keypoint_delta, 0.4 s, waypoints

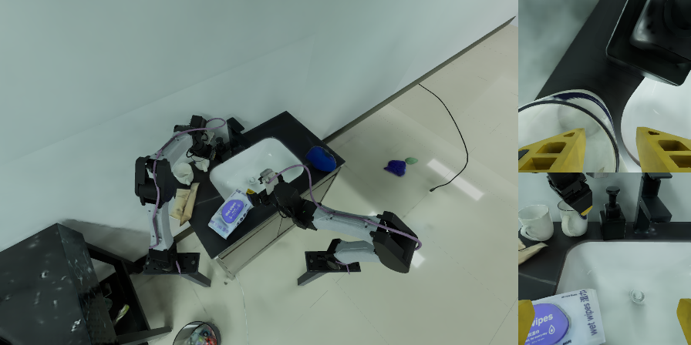R 10 755 422, -58 36 73, 78 0 62, 94. L -242 850 632, 8 95 30, 96 0 -28, 34. Camera 943, 1 85 53, 100 -1 0

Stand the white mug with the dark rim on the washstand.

R501500500499500500498499501 L500506499496500499504500497
